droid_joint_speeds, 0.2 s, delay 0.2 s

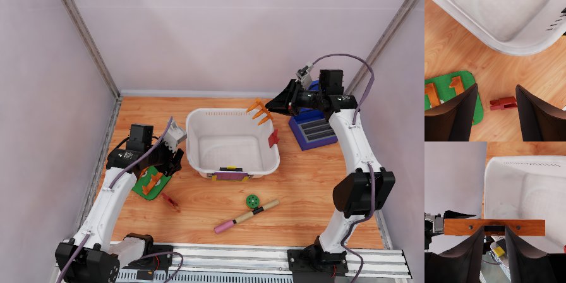R joints 3 110 110 -40 -51 37, 454 -131 300, 43 81 -40, 13 -49 -86, 25. L joints -9 70 66 -50 27 26, 278 199 202, 45 -53 -72, -71 -70 7, 48. Camera -89 48 970, 51 3 -86, 3 -100 -1

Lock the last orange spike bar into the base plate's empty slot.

[0.20, -0.29, -0.72, 0.86, -0.04, 0.67, 1.00, -0.06, -0.12, -0.12, 0.31, 0.11, -0.13, 0.38]
